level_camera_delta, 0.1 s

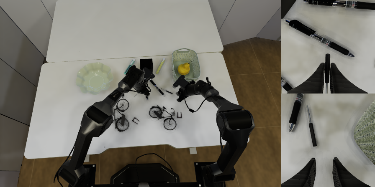R 214 917 427, -30 89 33, 63 -7 77, 21. L -5 892 428, 11 99 11, 66 1 -75, 5. Camera 960, -1 91 42, 100 1 0

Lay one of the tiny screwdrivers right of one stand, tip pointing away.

R500500500500500500499 L510503479500526504495
